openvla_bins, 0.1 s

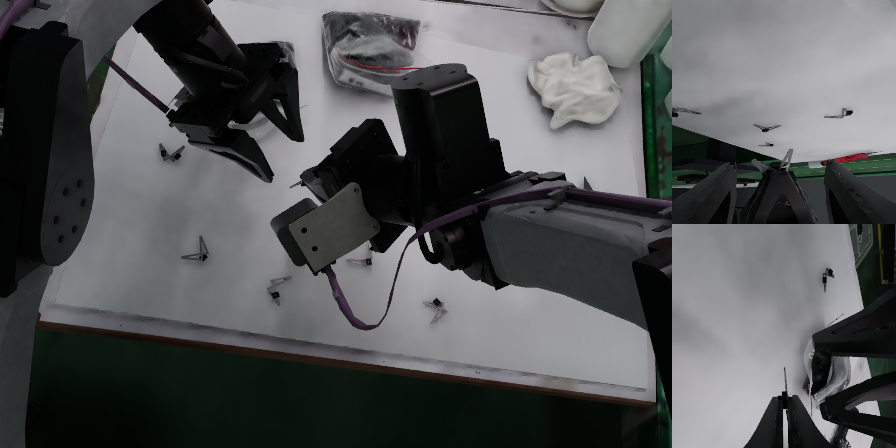R -19 -42 727, -67 -13 74, -42 -75 -51, 2. L -55 -68 730, 49 63 60, 54 -76 35, 45. Camera 720, 4 -41 -91

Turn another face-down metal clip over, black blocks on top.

128 128 128 104 123 155 0 123 125 127 132 124 130 132
